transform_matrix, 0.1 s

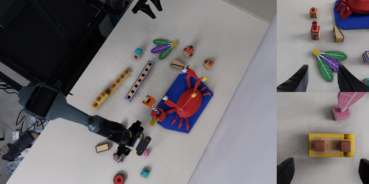R 453 -226 50, 30 1 -95, 2 -100 -1, 83. L 232 279 203, 77 -7 -63, -10 -99 -1, 41. Camera 453 -195 964, -12 18 -98, 84 55 0
right matrix: 0.953 0.019 0.301 0.453 0.016 -1.000 0.013 -0.226 0.301 -0.007 -0.954 0.050; gripper: 0.083
left matrix: 0.630 -0.099 0.770 0.232 -0.074 -0.995 -0.068 0.279 0.773 -0.014 -0.635 0.203; gripper: 0.041

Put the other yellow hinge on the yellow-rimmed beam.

right matrix: 0.945 0.021 0.325 0.461 0.021 -1.000 0.004 -0.229 0.325 0.003 -0.946 0.055; gripper: 0.084
left matrix: 0.631 -0.099 0.770 0.232 -0.074 -0.995 -0.068 0.280 0.772 -0.014 -0.635 0.203; gripper: 0.042
